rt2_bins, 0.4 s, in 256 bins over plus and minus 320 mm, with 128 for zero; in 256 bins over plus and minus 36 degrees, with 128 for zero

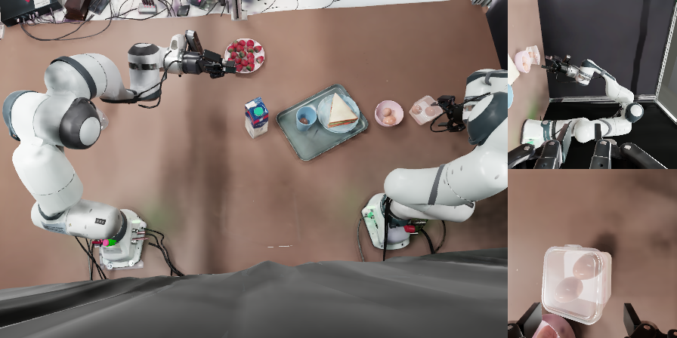R 368 -769 95, 40 23 -89, -78 -43 -46, 88. L 482 46 342, -24 -96 10, 2 9 100, 30. Camera -143 3 1304, 26 -1 -97, -6 -100 -1

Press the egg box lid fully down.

0 135 132 127 105 166 126 1 128 128 128 128 128 128 169
